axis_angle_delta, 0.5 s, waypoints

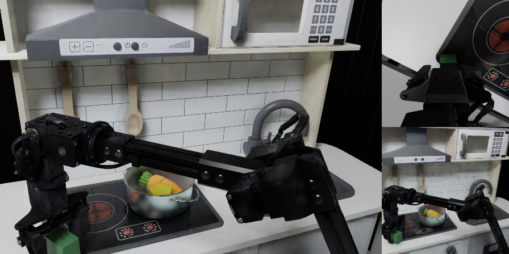R 297 282 37, -1 0 -100, 47 -88 -1, 46. Camera -99 289 356, 83 -41 -38, -42 -90 4

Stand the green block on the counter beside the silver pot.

position: 0.1 -0.2 -0.5; rotation: 0.06 -0.98 0.17 0.5; gripper: 0.1
